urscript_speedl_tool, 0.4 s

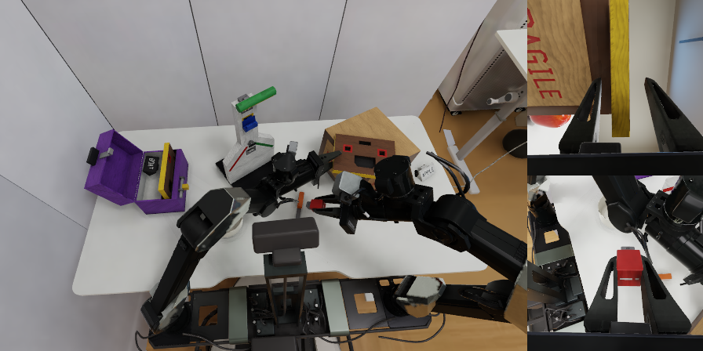R 112 565 261, -80 54 27, 28 -5 96, 22. L 191 652 446, 89 0 46, 0 -100 0, 44. Camera 829, -2 86 52, 100 2 0

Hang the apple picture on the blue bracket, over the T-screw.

speedl(in_tool([0.000, 0.000, 0.000, 0.00, 0.00, 0.00]), a=5) # right
rq_move(255) # right
speedl(in_tool([0.003, -0.001, 0.015, 0.00, 0.00, 0.00]), a=5) # left
rq_move(138) # left
